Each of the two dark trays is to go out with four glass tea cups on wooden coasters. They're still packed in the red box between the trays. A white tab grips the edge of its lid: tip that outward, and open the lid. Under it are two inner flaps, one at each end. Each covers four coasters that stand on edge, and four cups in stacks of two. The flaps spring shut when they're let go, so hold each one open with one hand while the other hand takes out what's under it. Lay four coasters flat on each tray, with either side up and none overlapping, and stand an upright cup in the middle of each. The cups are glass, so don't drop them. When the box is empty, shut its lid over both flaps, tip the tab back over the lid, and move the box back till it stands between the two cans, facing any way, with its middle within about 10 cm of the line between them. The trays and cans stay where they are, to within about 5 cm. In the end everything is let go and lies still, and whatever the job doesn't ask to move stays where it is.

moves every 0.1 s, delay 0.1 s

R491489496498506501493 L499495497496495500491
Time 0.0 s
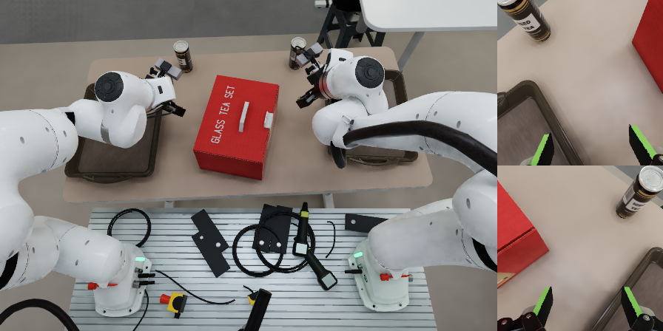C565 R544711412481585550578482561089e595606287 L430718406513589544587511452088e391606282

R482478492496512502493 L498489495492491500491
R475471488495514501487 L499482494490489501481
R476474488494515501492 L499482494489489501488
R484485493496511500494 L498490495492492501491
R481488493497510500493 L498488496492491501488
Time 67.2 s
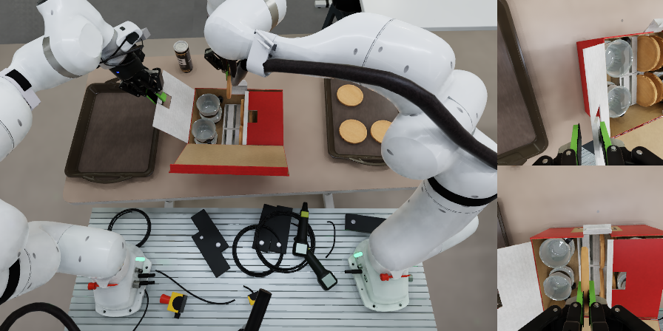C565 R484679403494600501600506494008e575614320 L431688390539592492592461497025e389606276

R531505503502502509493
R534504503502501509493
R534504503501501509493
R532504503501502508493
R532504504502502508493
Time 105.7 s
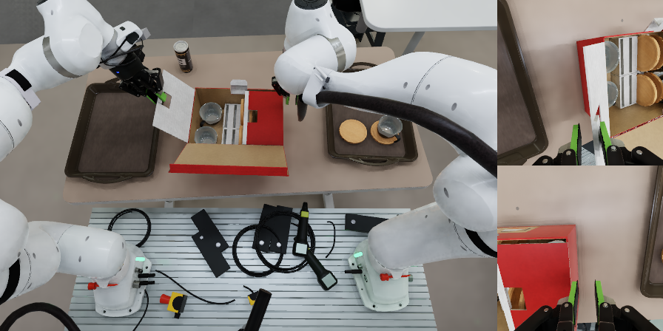C565 R526700396500600501600500495025e589606296 L431688390539592491592461497025e389606276

R465501504
R465501504
R465502504
R465502504
R466502504
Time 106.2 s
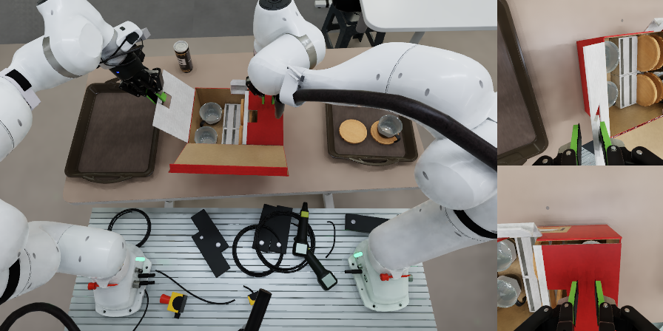C565 R508701397500600501600500495025e583608306 L431688390539592491592461497025e389606276

R465501504
R465502504
R465502505
R465502505
R465501504
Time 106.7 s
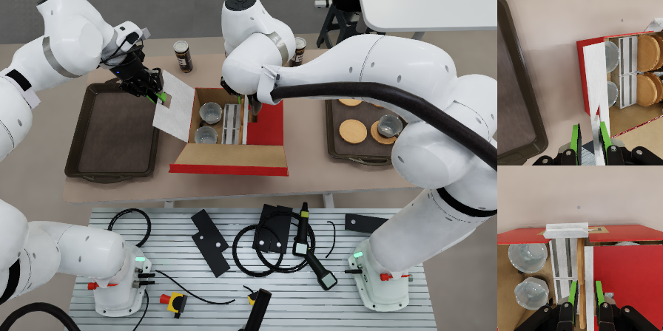C565 R490702399500600501600500495025e576613317 L431688390539592491592461497025e389606276

R465501503
R466503504
R467505505
R480505503
R490512501
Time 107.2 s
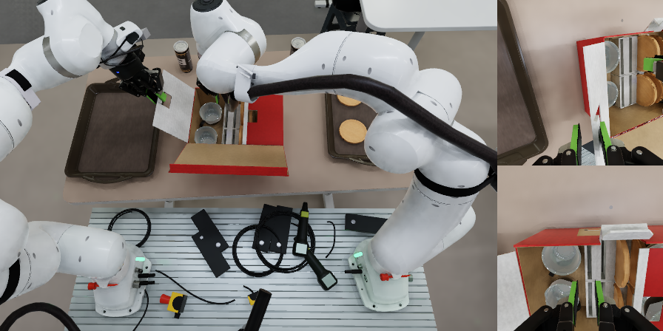C565 R473704400500600500600500495025e568619326 L431688390539592491592461497025e389606276

R497516500
R494521501
R495515501
R498510501
R500508500
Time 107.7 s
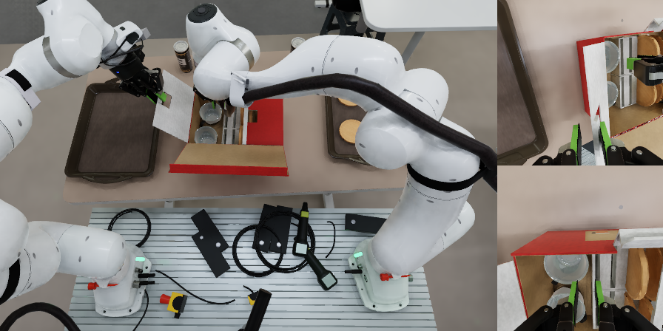C565 R471711401500600500600500494025e565622329 L431688390539592491592461497025e389606276

R500510499
R499510500
R499508500
R499508500
R499509500
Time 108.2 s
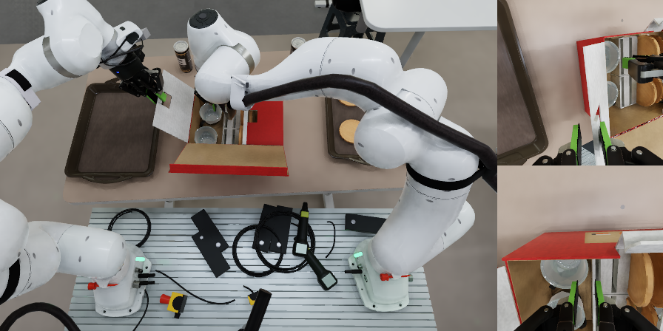C565 R471714400500600500600500494025e565622330 L431688390539592491592461497025e389606276

R499506500
R499503500
hold
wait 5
R500509505500499500500
R501518511
